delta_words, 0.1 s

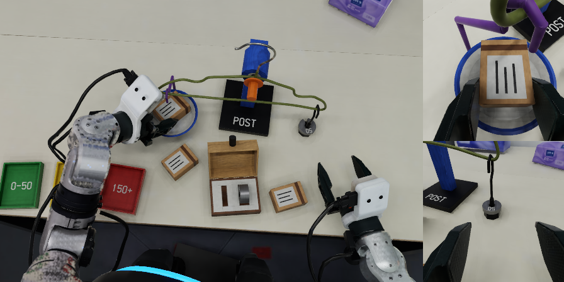R 224 643 197, -20 21 96, 98 1 21, 58. L -85 642 297, 59 63 51, 66 -2 -75, 42. Camera 712, 0 94 35, 100 0 0

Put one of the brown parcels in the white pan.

R right 0 tipaway 0 open 1 L right 10 down 19 near 2 tipright 1 close 4
